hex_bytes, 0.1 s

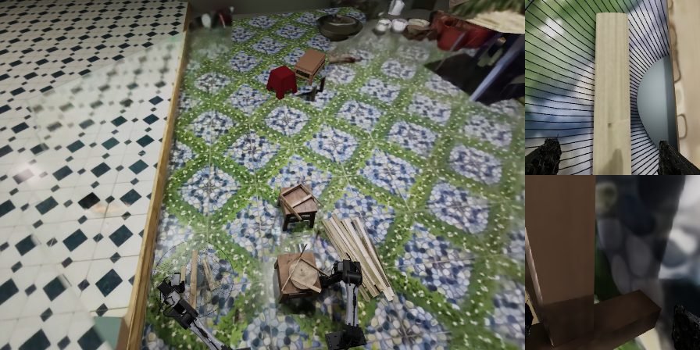R 379 1819 387, -76 61 -23, 60 79 11, 84. L -577 1820 410, -4 80 60, 100 0 7, 59. Camera 1897, 0 81 59, 100 0 0

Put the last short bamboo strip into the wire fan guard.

7FC7FD7EA7FF7FB8041838297FD7D37EE7F6809558
